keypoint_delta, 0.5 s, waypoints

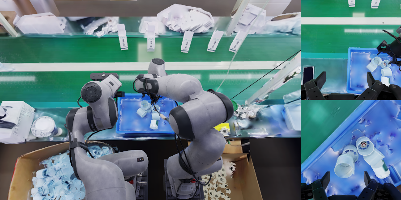R -3 1067 553, -15 98 -16, 74 0 -67, 77. L -196 811 450, -2 88 47, 100 1 4, 89. Camera 1220, 1 89 46, 100 -1 0

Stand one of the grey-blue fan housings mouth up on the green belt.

R491503506500499492490497495
